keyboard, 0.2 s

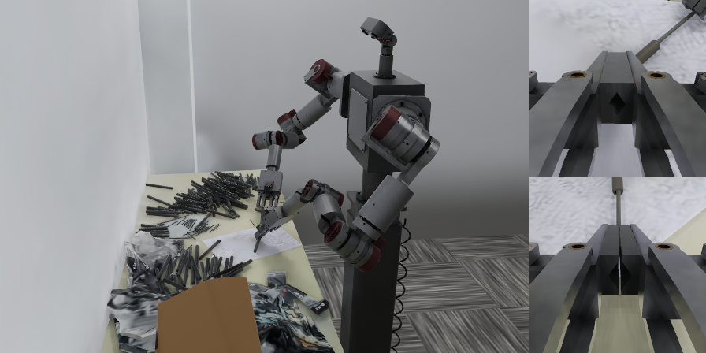R -1 834 1804, -14 70 -70, -98 -1 19, 1. L -18 828 1693, -43 70 57, 80 1 60, 0. Camera 856, 0 34 94, 100 0 0

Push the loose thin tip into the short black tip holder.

R> s1 x1
